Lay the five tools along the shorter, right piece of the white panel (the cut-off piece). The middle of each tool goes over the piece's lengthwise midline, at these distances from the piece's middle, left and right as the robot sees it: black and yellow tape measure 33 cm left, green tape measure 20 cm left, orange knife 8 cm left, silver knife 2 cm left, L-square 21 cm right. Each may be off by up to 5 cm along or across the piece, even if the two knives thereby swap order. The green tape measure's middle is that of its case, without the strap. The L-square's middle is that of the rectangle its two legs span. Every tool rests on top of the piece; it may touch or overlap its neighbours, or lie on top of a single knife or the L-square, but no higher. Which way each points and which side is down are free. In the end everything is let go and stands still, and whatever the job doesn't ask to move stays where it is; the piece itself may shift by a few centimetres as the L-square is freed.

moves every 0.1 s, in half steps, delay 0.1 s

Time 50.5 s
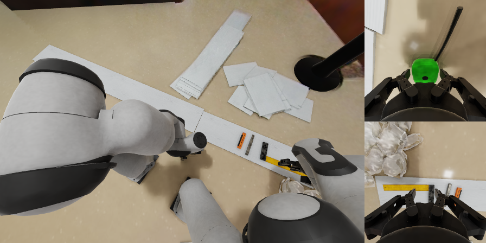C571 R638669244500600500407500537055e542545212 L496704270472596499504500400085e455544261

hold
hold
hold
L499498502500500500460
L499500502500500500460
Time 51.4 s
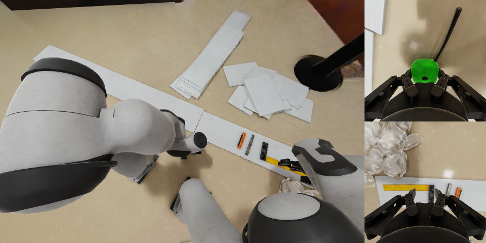C571 R638669244500600500407500537055e542545212 L496704269472596499504500400069e455544261

L506448505
L512430514504504501490
L552412531510506500490
L590398543511506498490
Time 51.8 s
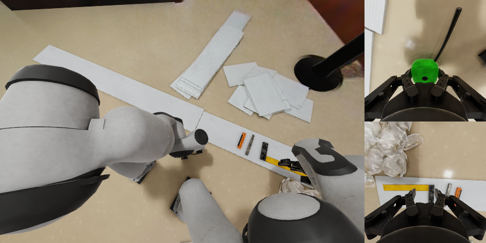C571 R638669244500600500407500537055e542545212 L497701269472596495506496400069e453543257

L630416553508504499490
L654440558
L663468562
L667494553492496501490
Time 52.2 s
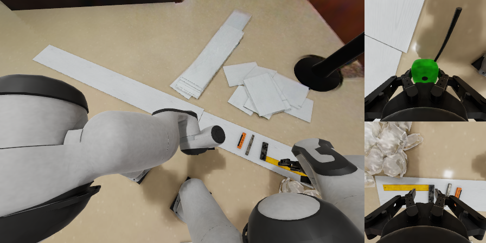C571 R638669244500600500407500537055e542545212 L515689277474596504502505400069e452544255

L673510542485494504490
L674518540484494505490
L673518545487496508490
L674518543491498509490
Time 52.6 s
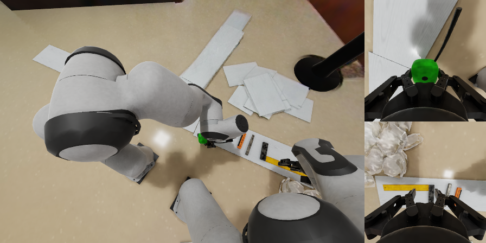C571 R638669244500600500407500537055e542545212 L539687286475597502504503400069e463550278

L666518540497500508490
L659516537500500507490
L632522530500500507490
L608528525501502506490
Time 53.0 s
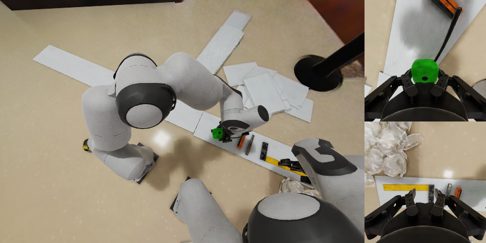C571 R638669244500600500407500537055e542545212 L562690293475597498505499400069e477563293

L576536518502502507490
L551540512502502507490
L529536504504502505490
L517530500504504505490
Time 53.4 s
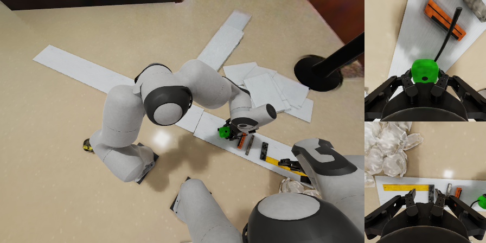C571 R638669244500600500407500537055e542545212 L573696297474596497506498400069e486573297

L511520498505504504490
L511512498506504502490
L512506497506504502490
L515504496504504501490
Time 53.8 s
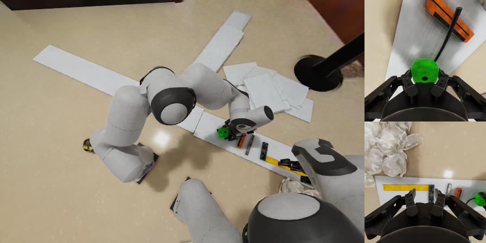C571 R638669244500600500407500537055e542545212 L572701297472596496506498400069e488577298

L515500496506504499490
L517496497506504499490
L514494498506504499490
L514492498506504499490
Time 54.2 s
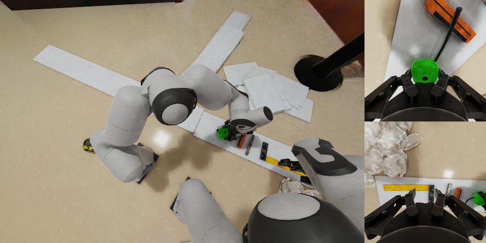C571 R638669244500600500407500537055e542545212 L573703297472596496506498400069e489577298

L514492498506504499490
L514492498504504501490
L512492497
L508494499
L502494501
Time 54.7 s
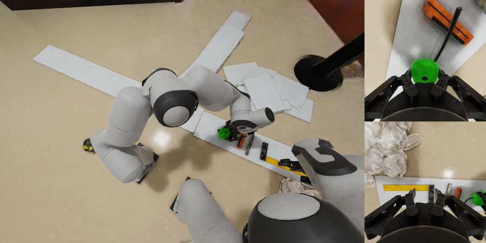C571 R638669244500600500407500537055e542545212 L575702296473596498504499400069e490578297

L495496504
L492496504
L492498504
L494498501
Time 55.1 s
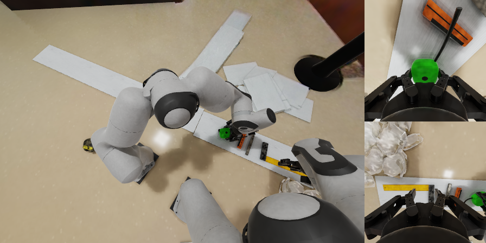C571 R638669244500600500407500537055e542545212 L575702296472596499504500400069e490578296

L496498499
hold
hold
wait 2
L498498499500500500516
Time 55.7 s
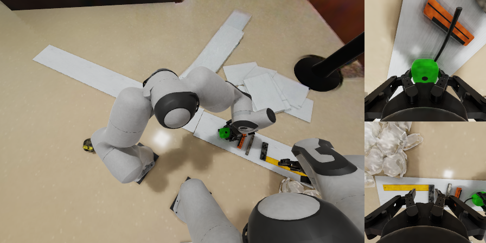C571 R638669244500600500407500537055e542545212 L575702297472596499504500400069e490578296

L498498499500500500516
L497458498500500500516
L496416499500500500511
L452396512498494499500
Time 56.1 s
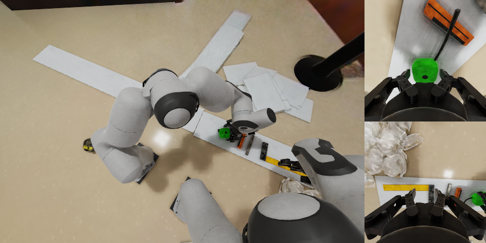C571 R638669244500600500407500537055e542545212 L575701297472596500504501400085e489576296

L408392524498486499500
L356424538500478497500
L315458546500474497500
L298488546500470497500
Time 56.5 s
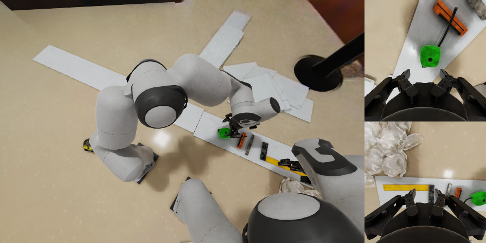C571 R638669244500600500407500537055e542545212 L566686302472596498510501401085e480566293

L296502542499468494500
L298504538502464494500
L306502539503464492500
L309498541505462494500
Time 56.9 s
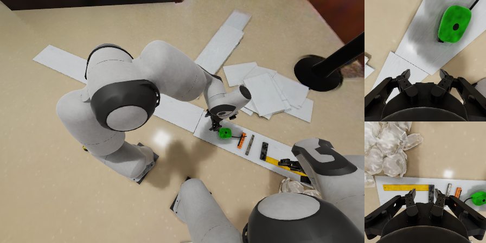C571 R638669244500600500407500537055e542545212 L539686310473596492525499403085e465554288

L312494543506460492500
L315494546508458493500
L317494547509458491500
L317494547509458491500
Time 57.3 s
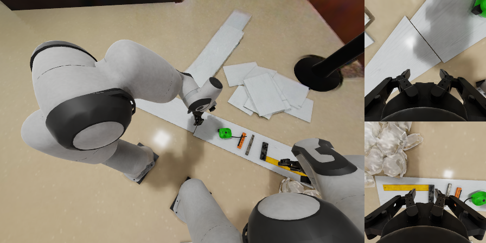C571 R638669244500600500407500537055e542545212 L512686318475596487544499410085e454546277

L320494547509456491500
L321496548509456491500
L324496547510454493500
L327498544509454491500
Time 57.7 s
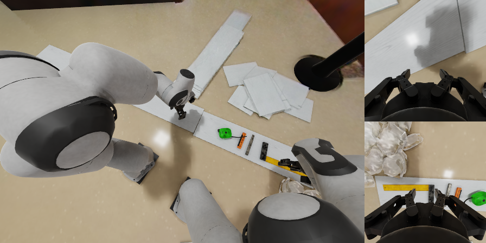C571 R638669244500600500407500537055e542545212 L485686327479596484561500421085e446543269

L329498541508454493500
L330498536508454493500
L329498534509454494500
L327500527511454495500
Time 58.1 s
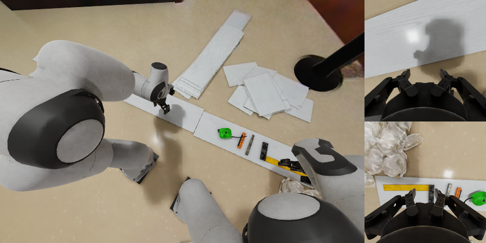C571 R638669244500600500407500537055e542545212 L459685334485597480578499437085e441542266

L323500519511456498500
L320500505510458500500
L320500495510458500500
L324500476510458500500
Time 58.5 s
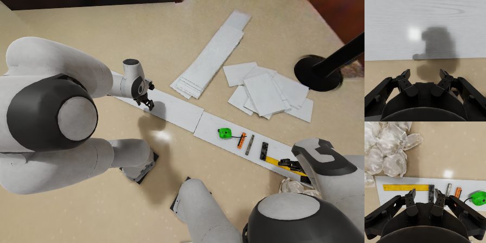C571 R638669244500600500407500537055e542545212 L432685338492597479591498458085e436542266

L326500460512460501500
L333502440510460503500
L339502425510462503500
L347502411509462501500
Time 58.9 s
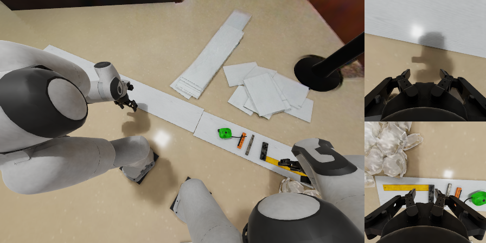C571 R638669244500600500407500537055e542545212 L405686333497598480598499478085e431542265

L354502401510462503500
L360502393510464503500
L367504388510464503500
L373504382509466504500
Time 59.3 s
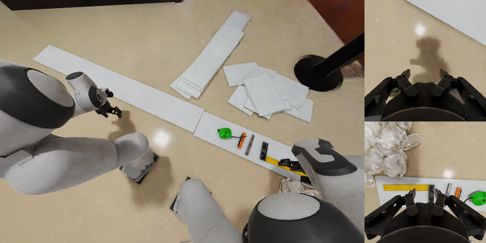C571 R638669244500600500407500537055e542545212 L382686319501598481600499498085e428542261

L377506380509468504500
L378506379508470503500
L377508380506472505500
L377510387504476505500
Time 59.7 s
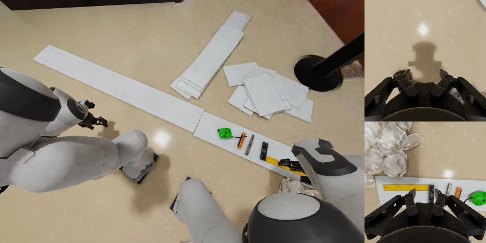C571 R638669244500600500407500537055e542545212 L363686300504599484599498516085e425542258

L375514393501478506500
L391518413499486504500
L408522430498492503500
L440524461
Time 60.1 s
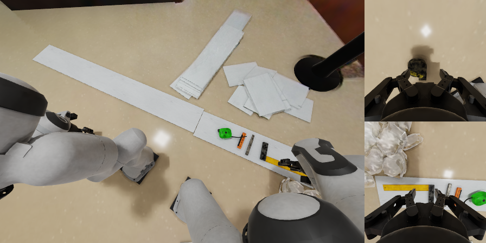C571 R638669244500600500407500537055e542545212 L347685284504599487597499526085e422542256

L463522486
L480520500
L486516505
L489514505
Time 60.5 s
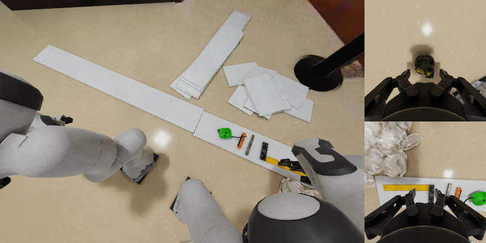C571 R638669244500600500407500537055e542545212 L342687280504599486597500526085e418543259

L490514507
L492514504
L493510502
L496506502
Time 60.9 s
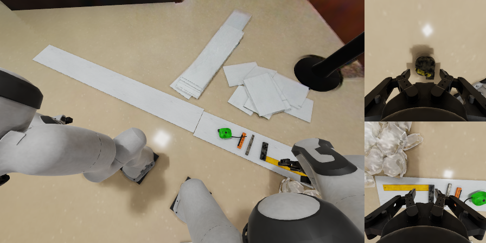C571 R638669244500600500407500537055e542545212 L342688280504599487596500527085e417543260

hold
hold
hold
hold
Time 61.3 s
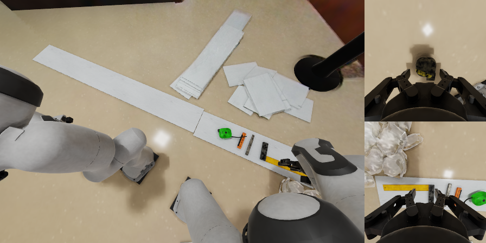C571 R638669244500600500407500537055e542545212 L341689281504599486596500527085e416544262

hold
hold
hold
hold
L504498501
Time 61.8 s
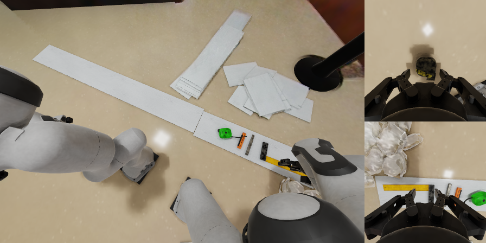C571 R638669244500600500407500537055e542545212 L341689281504599486596500527085e416544262

L504498501
L501524523500506500500
L500550544500510500500
L499574549500512500500
L498594540496512499500
L499594512493510500500
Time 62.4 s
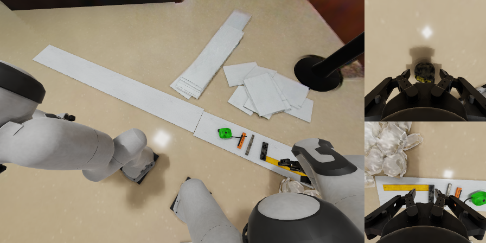C571 R638669244500600500407500537055e542545212 L341692286503599489597500524085e413545266

L497584488493506500500
L498560466496504499500
L499538457
L500522456
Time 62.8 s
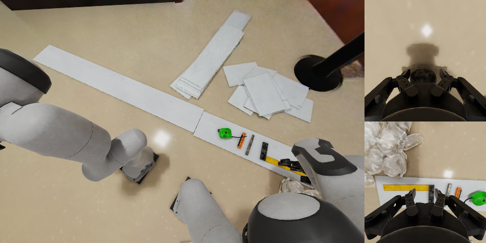C571 R638669244500600500407500537055e542545212 L342703285503599486598500521085e406549276

L503512458
L509510464
L511508468
L511508475
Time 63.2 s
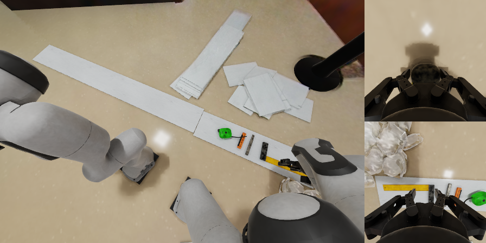C571 R638669244500600500407500537055e542545212 L341704280503599486598500521085e404549276

L510506483
L508504489
L507504490
L506504492
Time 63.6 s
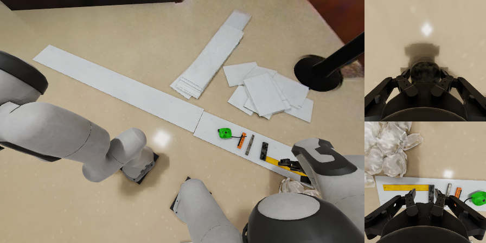C571 R638669244500600500407500537055e542545212 L342705279503599486598500521085e404549276

L506504492
L508504493
L506502495
L504502501
L502500504
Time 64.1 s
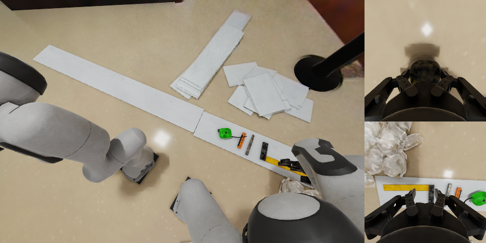C571 R638669244500600500407500537055e542545212 L343705277503599486598500521085e404549275

L501498506
L499498504
hold
hold
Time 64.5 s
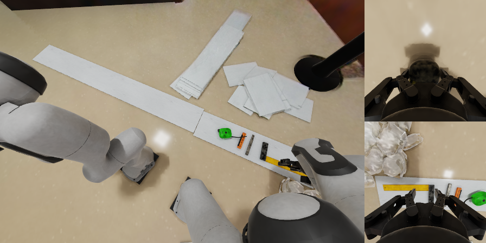C571 R638669244500600500407500537055e542545212 L343705278503599487598500520085e404549275

hold
hold
L499498502499500502460
L499498502499500502460
L499498502500500500460
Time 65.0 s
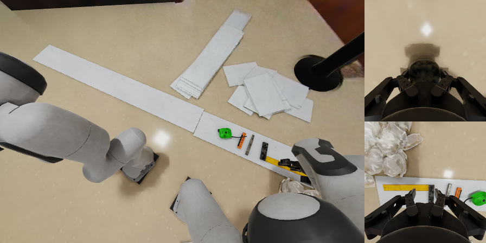C571 R638669244500600500407500537055e542545212 L343705278503599487598500520082e404549275

L501500498498498499460
L503468502498498499460
L505436504498498499460
L537410537
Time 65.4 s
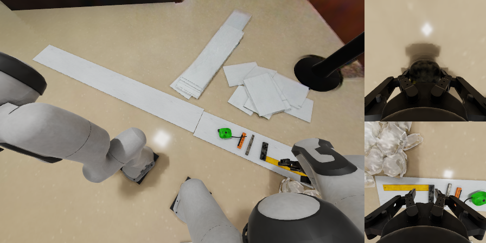C571 R638669244500600500407500537055e542545212 L343705278502599485598501519080e405549274

L566392576
L604412616506498499490
L633442637508500499490
L649470641507500498490
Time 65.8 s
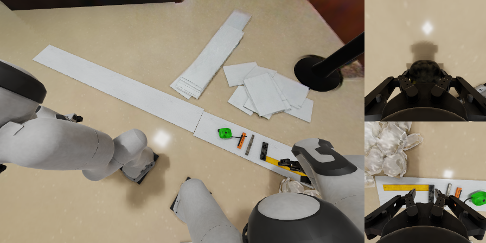C571 R638669244500600500407500537055e542545212 L349693287501599484598502521080e415544265

L652488638
L648496630
L644496628
L650494624
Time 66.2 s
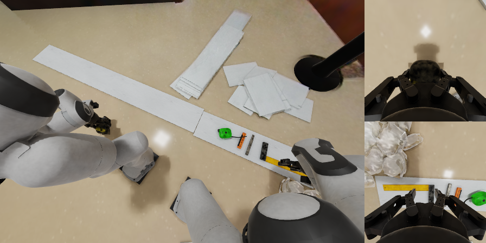C571 R638669244500600500407500537055e542545212 L370691307500599486598503520080e423542261

L653492619502498494490
L661492608502498494490
L668492598499498494490
L676494581499498494490
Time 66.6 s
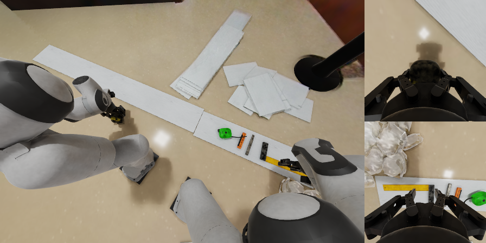C571 R638669244500600500407500537055e542545212 L391691325500599487598503519080e427542265

L681494571498496493490
L685494551498496493490
L689494537498496493490
L691494516498498493490
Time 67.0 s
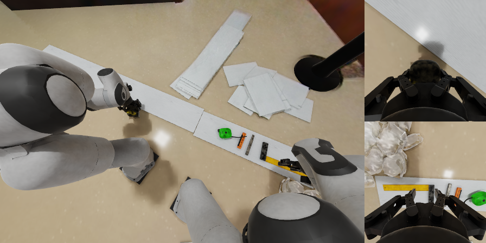C571 R638669244500600500407500537055e542545212 L417691336500599487598502519080e431542267

L694494503496498495490
L694494486496498495490
L695494474496496495490
L694494461496496495490
